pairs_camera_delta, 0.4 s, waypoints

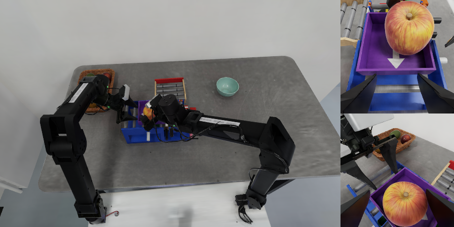R -85 -14 818, -64 -20 75, 67 -63 40, 86. L -155 -4 875, 72 36 59, 5 82 -57, 60. Camera 865, -1 -57 -82

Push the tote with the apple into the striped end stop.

R: position x=-2 y=+3 z=+1 rotation rx=-0.5 ry=-0.5 rz=-0.4 grip=-1 | L: position x=+38 y=-1 z=+2 rotation rx=-0.6 ry=-0.8 rz=+0.6 grip=-1
